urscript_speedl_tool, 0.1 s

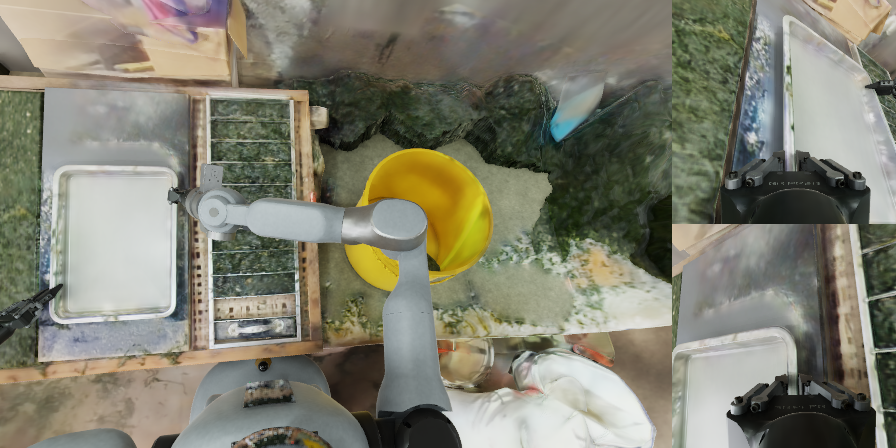R -253 912 418, -53 72 45, 84 50 21, 13. L -499 986 173, 42 42 81, 80 -59 -11, 13. Camera 1106, 18 91 36, 98 -19 0

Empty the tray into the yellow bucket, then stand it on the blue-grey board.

speedl(in_tool([-0.005, 0.011, 0.017, 0.00, 0.00, 0.00]), a=5) # right
rq_move(255) # right
speedl(in_tool([-0.014, -0.012, 0.009, 0.00, 0.00, 0.00]), a=5) # left
rq_move(255) # left
